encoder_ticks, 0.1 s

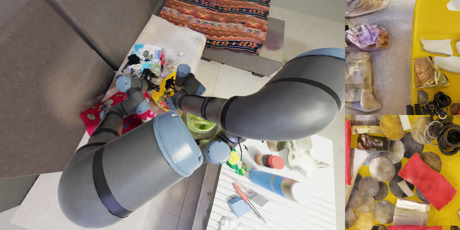R joints -53 -102 -130 -40 96 -23, 398 -30 11, -9 6 -99, 86 -49 -11, 65. L joints -63 -86 -142 -29 53 59, 469 110 101, 43 -45 -78, -63 -77 11, 4. Camera 43 44 785, 28 -4 -96, -5 -100 3
1448,887,568,1590,3137,1783,65,1333,1068,430,1715,2657,2724,4

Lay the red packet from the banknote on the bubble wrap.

1450,878,564,1601,3137,1785,61,1333,1068,430,1715,2657,2724,0
